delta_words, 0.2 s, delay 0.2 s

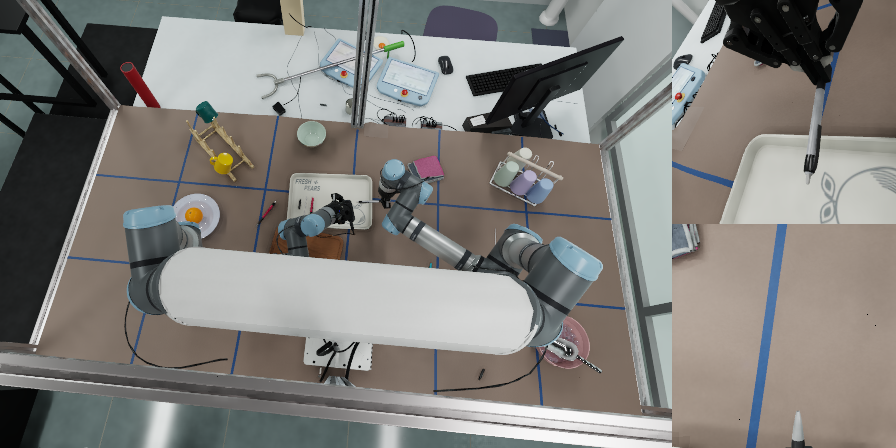R 213 1550 681, 0 100 5, 6 5 -100, 10. L 49 1534 656, 42 70 58, 24 53 -81, 20. Camera 1650, 0 94 35, 100 -1 0

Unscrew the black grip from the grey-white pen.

R left 3 away 1 close 9 L right 11 up 3 near 4 tipaway 4 cw 6 close 1
